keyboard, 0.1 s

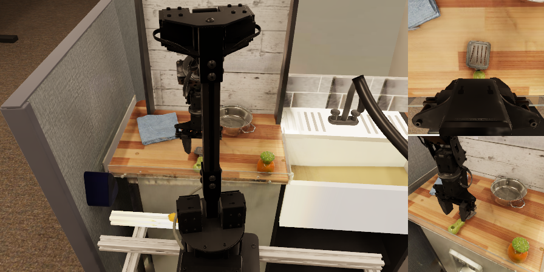R -15 475 565, 0 100 -1, 100 0 -9, 34. Camera 523, -1 62 78, 100 1 0

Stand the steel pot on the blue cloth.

> d3 r6 w12 q3 x1
